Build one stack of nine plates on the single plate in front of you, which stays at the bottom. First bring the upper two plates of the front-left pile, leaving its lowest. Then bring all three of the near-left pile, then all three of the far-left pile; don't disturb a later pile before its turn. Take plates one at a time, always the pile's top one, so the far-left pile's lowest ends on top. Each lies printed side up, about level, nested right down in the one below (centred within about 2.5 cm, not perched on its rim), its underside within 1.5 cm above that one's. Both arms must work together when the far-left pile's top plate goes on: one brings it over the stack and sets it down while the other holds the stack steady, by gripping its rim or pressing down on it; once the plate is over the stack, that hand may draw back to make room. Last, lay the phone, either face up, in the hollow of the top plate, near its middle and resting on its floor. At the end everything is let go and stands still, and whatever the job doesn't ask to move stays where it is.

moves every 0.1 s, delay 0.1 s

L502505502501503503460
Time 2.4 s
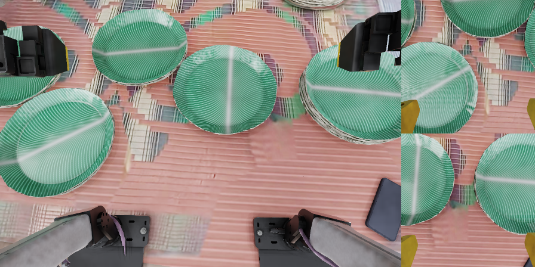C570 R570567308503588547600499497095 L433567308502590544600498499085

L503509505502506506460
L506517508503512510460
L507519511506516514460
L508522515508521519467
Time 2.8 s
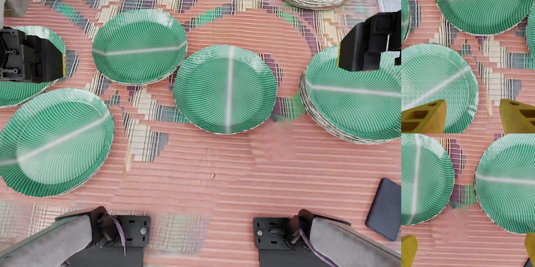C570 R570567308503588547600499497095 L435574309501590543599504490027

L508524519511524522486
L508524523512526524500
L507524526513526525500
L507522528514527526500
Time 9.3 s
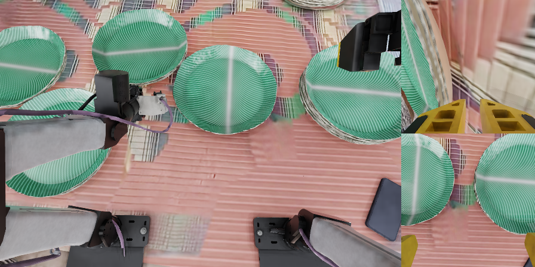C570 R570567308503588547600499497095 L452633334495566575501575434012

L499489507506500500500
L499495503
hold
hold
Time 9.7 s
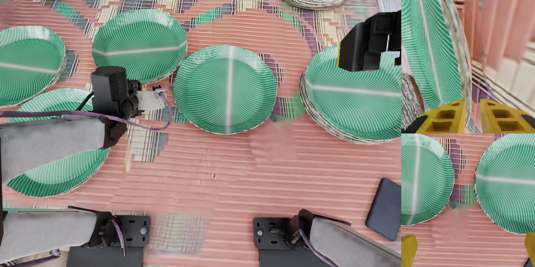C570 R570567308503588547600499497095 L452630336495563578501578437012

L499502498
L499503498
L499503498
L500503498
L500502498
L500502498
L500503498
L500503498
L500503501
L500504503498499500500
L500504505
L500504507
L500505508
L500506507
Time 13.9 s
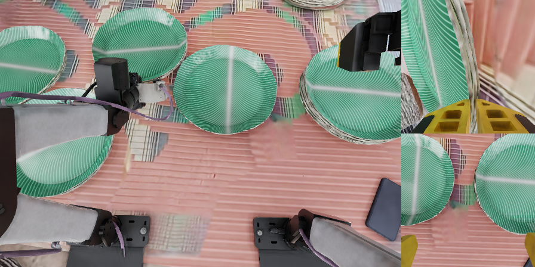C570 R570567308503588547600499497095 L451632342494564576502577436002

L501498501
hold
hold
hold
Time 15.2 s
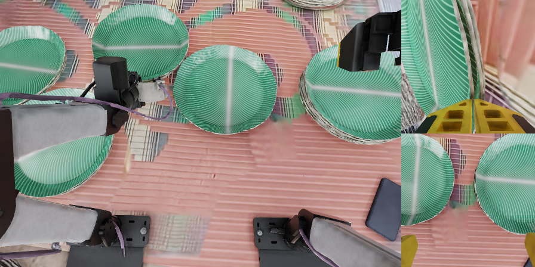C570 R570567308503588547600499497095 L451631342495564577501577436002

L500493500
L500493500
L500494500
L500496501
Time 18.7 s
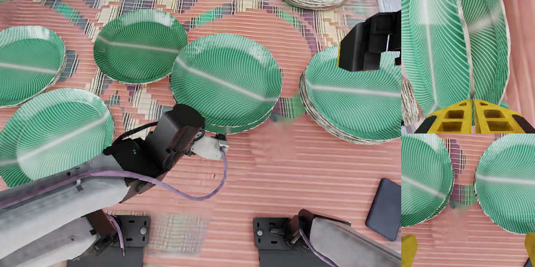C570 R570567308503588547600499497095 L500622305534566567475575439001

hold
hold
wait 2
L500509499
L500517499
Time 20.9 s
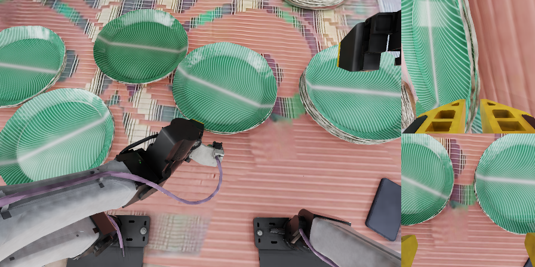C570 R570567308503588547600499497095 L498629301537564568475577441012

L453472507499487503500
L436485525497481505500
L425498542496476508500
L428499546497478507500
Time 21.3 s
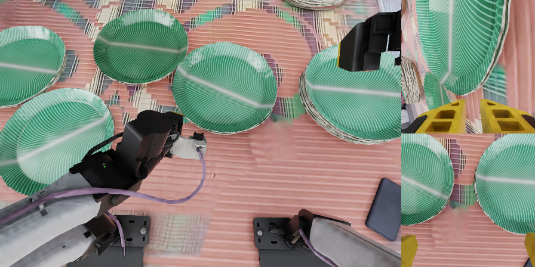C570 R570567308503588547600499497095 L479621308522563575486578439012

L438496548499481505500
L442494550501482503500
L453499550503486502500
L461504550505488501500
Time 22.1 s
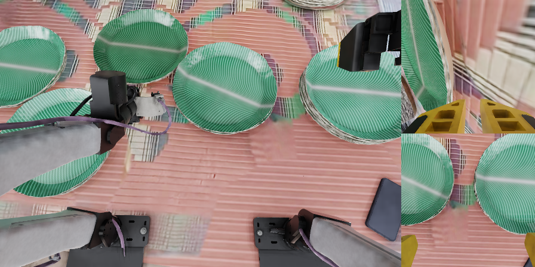C570 R570567308503588547600499497095 L451635331494569572500572431012

L503489529509500498500
L502486521508500499500
L502489512506500499500
L501492508504500499500
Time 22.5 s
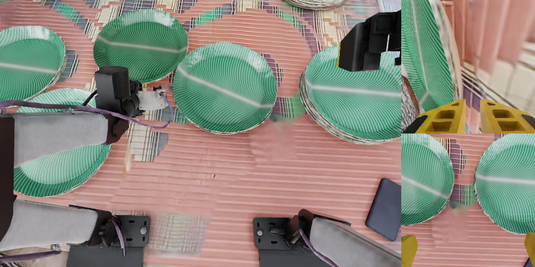C570 R570567308503588547600499497095 L451634337495565576501576435012

L501494507
L501495506
L500496505
L500497504
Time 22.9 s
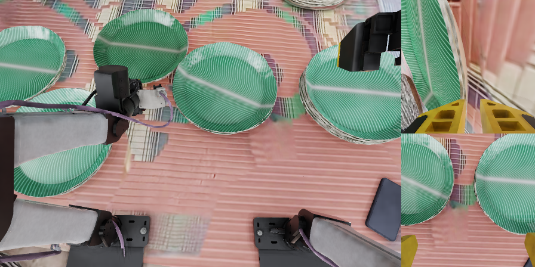C570 R570567308503588547600499497095 L452633338495563577501577437012

L500498502
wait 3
L500500501
L499500502
L499501505
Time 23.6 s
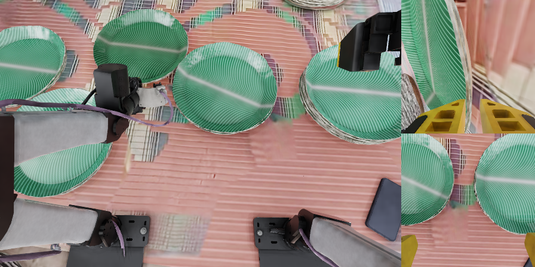C570 R570567308503588547600499497095 L452632339495563578501578437012

L499502506
L500502507
L500501506
L500500505
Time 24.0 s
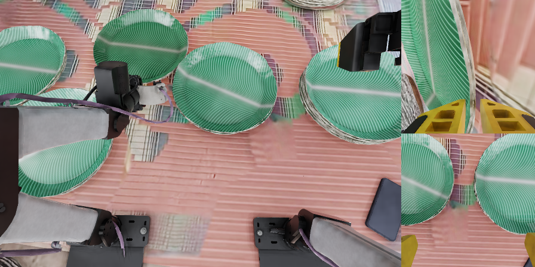C570 R570567308503588547600499497095 L451633341495563577501578437012

L500500504
L500501502
hold
hold
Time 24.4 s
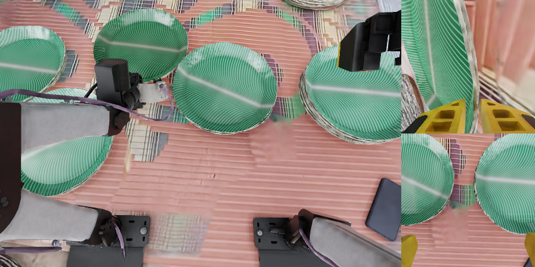C570 R570567308503588547600499497095 L451633342495563578502578437012

hold
L500501500499500501495
L500501500499500501495
L500501499499500501495
L500501498
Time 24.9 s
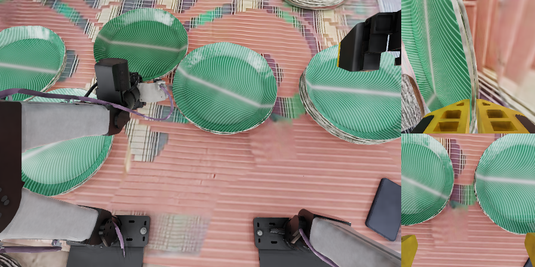C570 R570567308503588547600499497095 L451633343495563578502578437002

L500502498
L500502498
L500502498
L500502498
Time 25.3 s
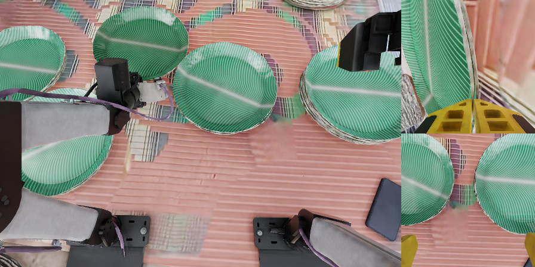C570 R570567308503588547600499497095 L451633343495563578502578437002

L500502498
L500502498
L500502498
L500502498
L500497498
L500492498
L500492498
L500493498
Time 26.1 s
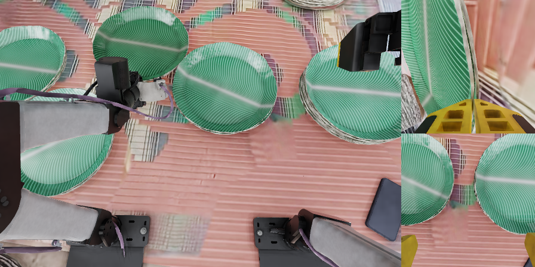C570 R570567308503588547600499497095 L451632343495564577501577436002

L500494499
L500495500
L500495500
L500496501
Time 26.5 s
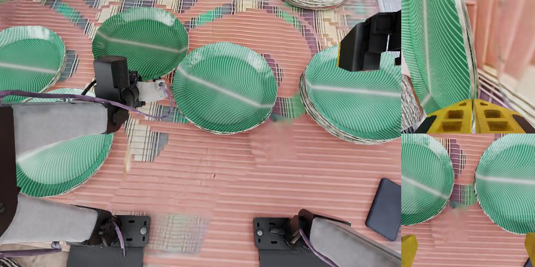C570 R570567308503588547600499497095 L451632342494565576501576435002

L500496501
L500497502
L500497502
L500497502
L501497502
L501497502
L500497502
L500498502
L500498502
L500498501
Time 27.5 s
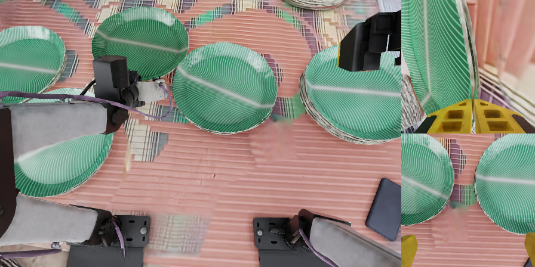C570 R570567308503588547600499497095 L451631342494564576501577436001

hold
hold
hold
hold
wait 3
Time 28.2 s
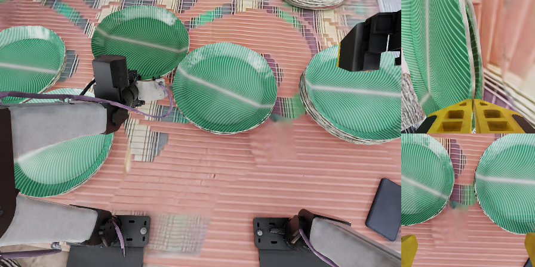C570 R570567308503588547600499497095 L451630343494563577501577437001

hold
L502491499
L502482498500501499500
L507468494500502499500
L512460492499504499500
L529463481498509499500
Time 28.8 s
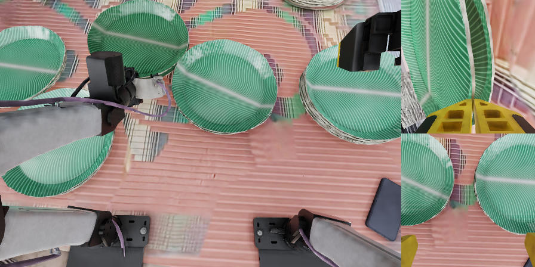C570 R570567308503588547600499497095 L452622341495561579501579438001

L544472470496513498500
L557491455493517498500
L563506447491519498500
L562517443490519498500
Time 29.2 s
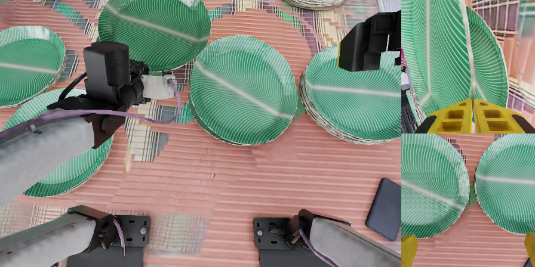C570 R570567308503588547600499497095 L470610331511558580491581442001

L560519443490518498500
L553519450492516498500
L551520454493515498500
L540523462494512499500
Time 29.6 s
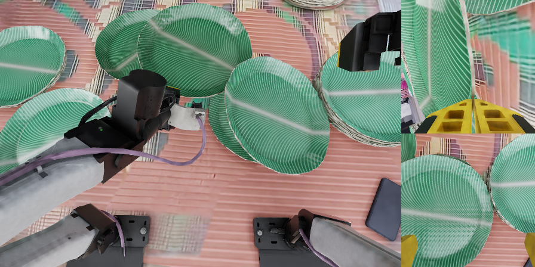C570 R570567308503588547600499497095 L489614315528562573480578441001

L533523470495509499500
L524520480496505498500
L518517488497503498500
L509512495
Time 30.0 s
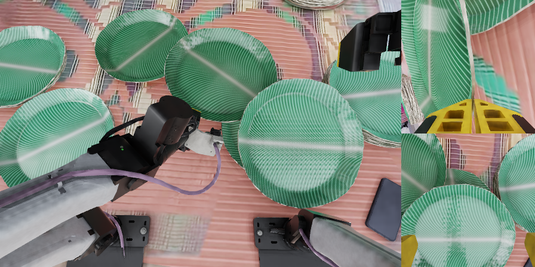C570 R570567308503588547600499497095 L499619305537565567473576441001

L504508499
L501505501
L501506500
L500507500
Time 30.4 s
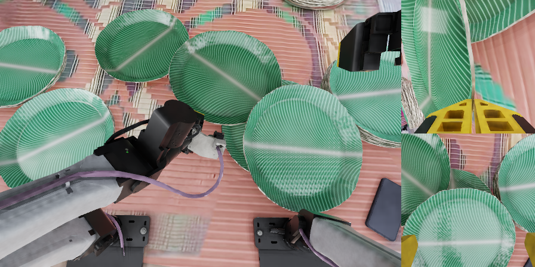C570 R570567308503588547600499497095 L500619305538564567474577441001

L500507500
L499506500
L499504500
hold
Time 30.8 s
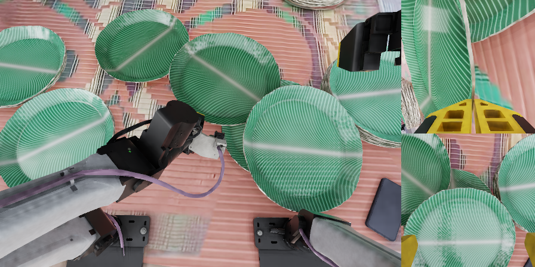C570 R570567308503588547600499497095 L500621305537565566475576440001

hold
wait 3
L498502502
L496505504
L494506507
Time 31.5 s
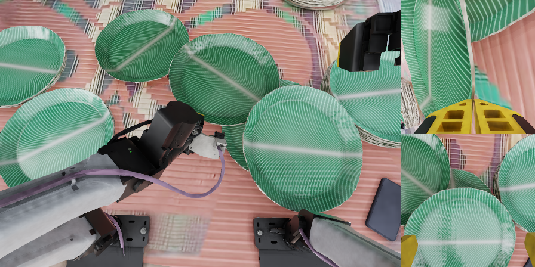C570 R570567308503588547600499497095 L500622305537565566475576440001

L493506509
L492503511
L493502511
L493501511501503500500
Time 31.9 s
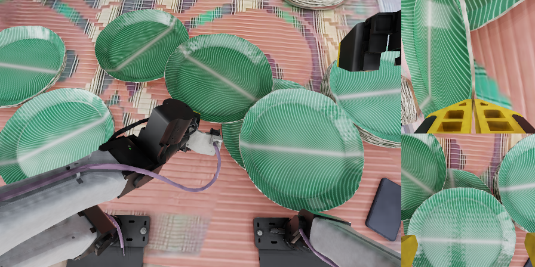C570 R570567308503588547600499497095 L496624309535565567476576439002

L493501511501503500500
L492500511501504500500
L491500512500504500500
L489497514500504500500
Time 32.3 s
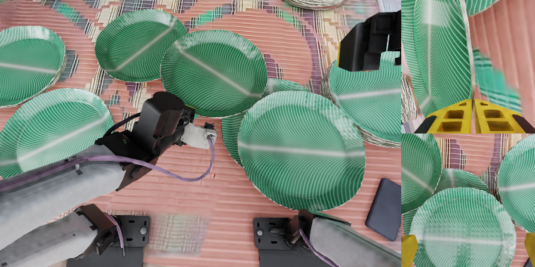C570 R570567308503588547600499497095 L493624312534565568477576439002

L489495516500504500500
L487486520501505500500
L486477524501505500500
L478473526501503500500
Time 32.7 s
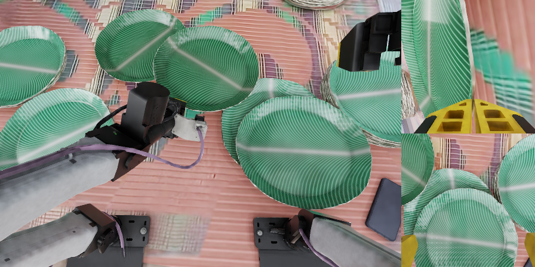C570 R570567308503588547600499497095 L487623318534565568478576439002

L471474525500502500500
L457486520499499500500
L449494517499497500500
L444498516500496499500
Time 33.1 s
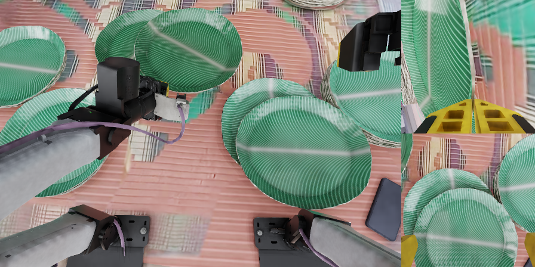C570 R570567308503588547600499497095 L469618328527564572484576437001

L445498518501497498500
L447500519501497498500
L450499521501497498500
L456493522503498498500
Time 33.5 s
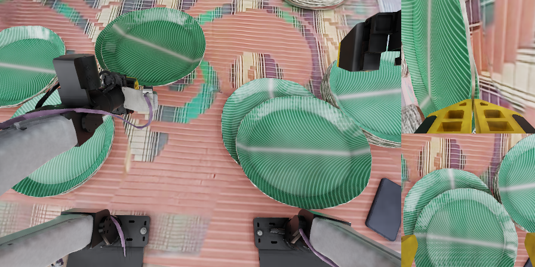C570 R570567308503588547600499497095 L448622333519566572493574433002

L459490522505499498500
L466490520505500499500
L471492517504501499500
L479491514504502499500
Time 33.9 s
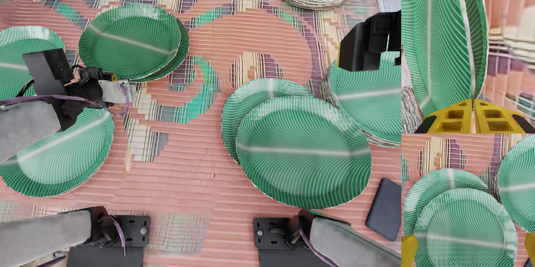C570 R570567308503588547600499497095 L435622338514565575498575434002

L483491513504502499500
L492491509503503499500
L498491507503504499500
L501491505503504499500
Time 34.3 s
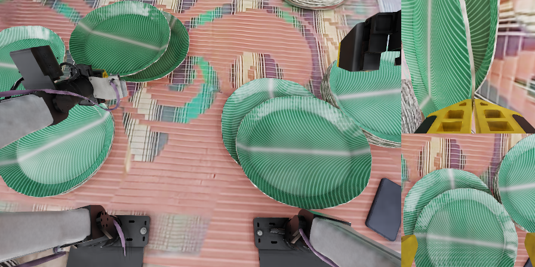C570 R570567308503588547600499497095 L432622339514564575500576435002

L501491505503504499500
L501491505502504499500
L500492504502503499500
L501494503501503500500
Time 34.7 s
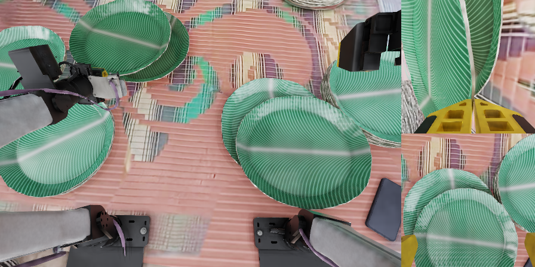C570 R570567308503588547600499497095 L432620341515562577499578437002

L501499500
L501501499
L501502499
hold
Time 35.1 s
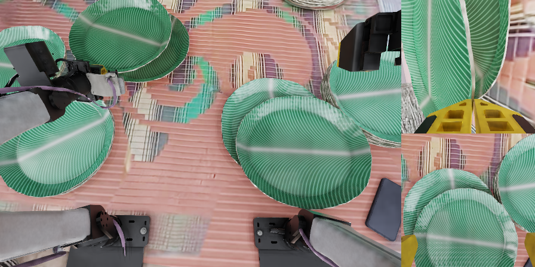C570 R570567308503588547600499497095 L432619341517562576497578437002

hold
hold
hold
hold
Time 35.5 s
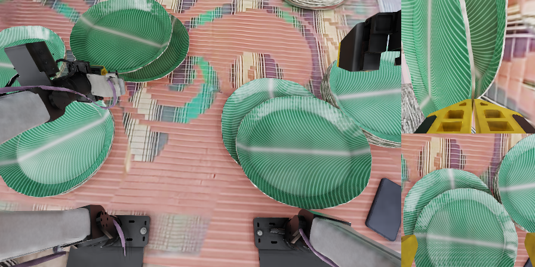C570 R570567308503588547600499497095 L432620341517563576497577437002

hold
R496511500498498500489
R492522500496497500489
R485541500493494499474
R481551500492492499480
R477562501492490498463
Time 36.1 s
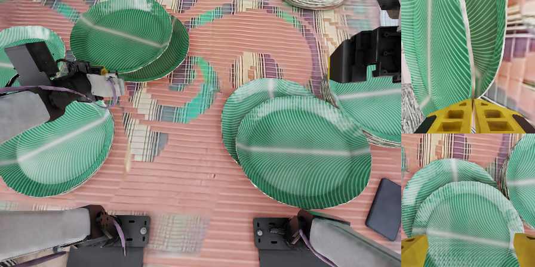C570 R564582306498593536600500504059 L432620341517563576497577437002

R476569503492490498473
R474574506492489498460
R474575508492489498473
R478570511494491498473
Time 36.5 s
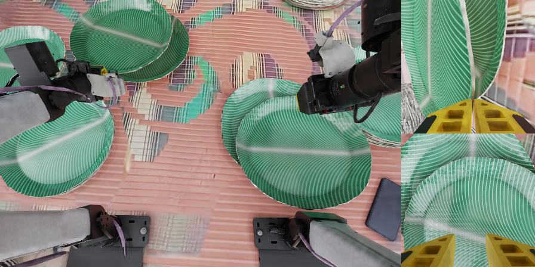C570 R556604304495597523599501516013 L432620341517563576497577437002

R483566512496493498487
R491554512500497498500
R495546513503499499500
R497539514504501499500
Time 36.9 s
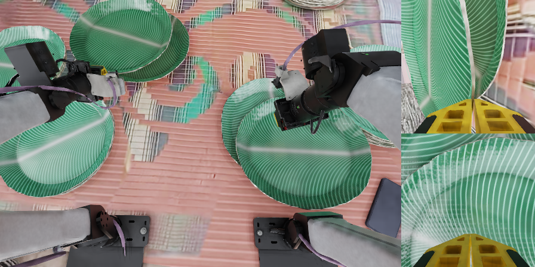C570 R551625304495599516597501523000 L432620341517563576497577437002

R496536515504501500500
R493528517503501500500
R491521518
R490513519
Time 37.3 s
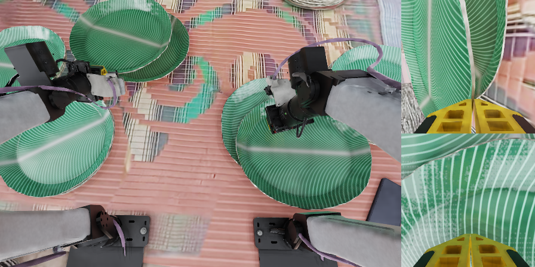C570 R549635309495598518597501523000 L432620341517563576497577437002

R490508518
R490503519
R489500522
R489499523
